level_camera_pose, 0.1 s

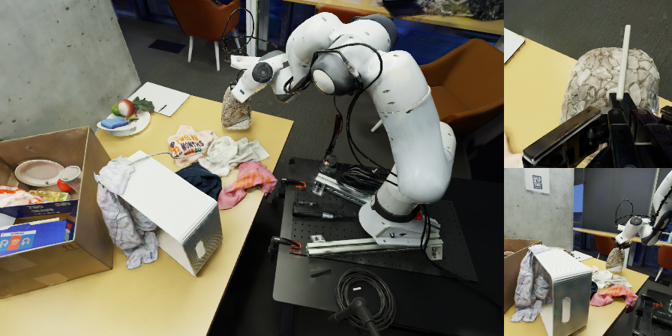R -49 770 1034, -25 70 67, 97 17 19, 8. Camera 980, 0 79 61, 100 0 0
R488692509475570567597517519008

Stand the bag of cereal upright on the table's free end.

R487693509475569567597517519000
